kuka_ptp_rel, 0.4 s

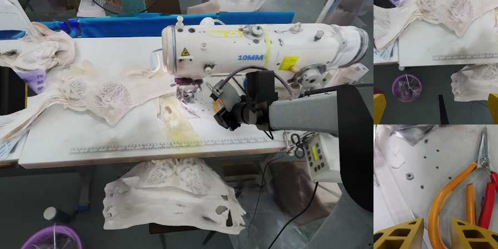R joints 1 109 55 4 -16 -36, 447 -170 21, 60 30 -74, 62 -77 19, 23. L joints 12 77 98 -83 7 12, 278 267 308, 49 -2 -87, -3 -100 1, 94. Camera 53 2 554, 55 -9 -83, -9 -99 4

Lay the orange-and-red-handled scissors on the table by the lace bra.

R: PTP_REL {A1 0.09, A2 1.16, A3 0.31, A4 1.26, A5 0.05, A6 0.16}
R: GRIP(21.9)
